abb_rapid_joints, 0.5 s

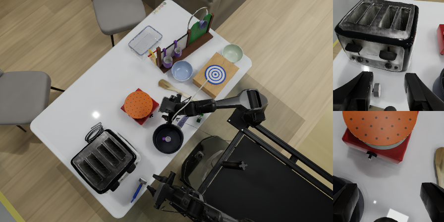R joints 47 111 -104 -19 57 34, 381 23 175, 49 10 -86, 36 -93 10, 71. L joints 14 35 -38 0 42 -1, 203 334 237, 82 21 -53, 21 -98 -7, 36. Camera 216 227 1154, 16 -19 -97, -77 -64 0
T_ROB_R: MoveAbsJ [46.9,111.4,-103.7,-19.3,57.1,34.3], vmax, fine, tool0;
T_ROB_R: g_MoveTo 71.3;
T_ROB_L: MoveAbsJ [14.0,35.5,-37.5,0.3,41.9,-0.5], vmax, fine, tool0;
T_ROB_L: g_MoveTo 35.7;

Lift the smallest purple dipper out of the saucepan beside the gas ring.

T_ROB_R: MoveAbsJ [52.9,117.4,-112.5,-10.6,64.4,22.1], vmax, fine, tool0;
T_ROB_R: g_MoveTo 71.7;
